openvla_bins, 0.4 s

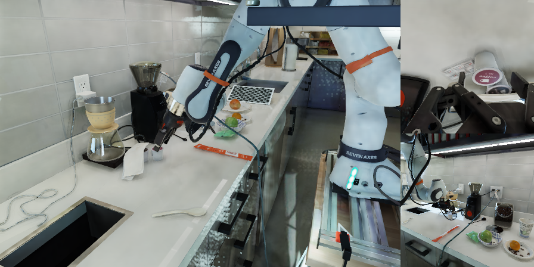R -153 47 1070, -43 77 47, -33 35 -87, 72. Camera 491, 0 -93 -36

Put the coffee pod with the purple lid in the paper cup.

127 133 131 128 128 128 197
